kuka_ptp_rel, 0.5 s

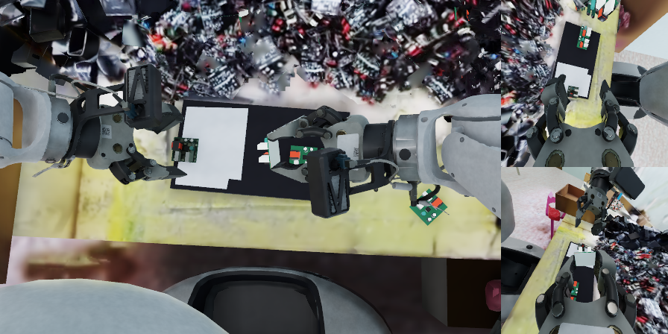R joints -32 -23 -5 -99 -79 -22 -43, 286 -102 157, 1 98 -22, 93 7 36, 36. L joints 5 -41 26 -110 23 -16 -14, 293 33 129, -1 -73 -69, -98 -14 16, 59. Camera 157 -201 942, 13 16 -98, 3 -99 -16

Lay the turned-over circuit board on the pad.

R: PTP_REL {A1 -5.33, A2 -8.68, A3 0.96, A4 6.32, A5 -18.40, A6 32.12, A7 -6.62}
R: GRIP(23.7)
L: PTP_REL {A1 19.52, A2 -4.44, A3 -5.70, A4 19.36, A5 4.52, A6 -20.76, A7 41.28}
L: GRIP(59.9)
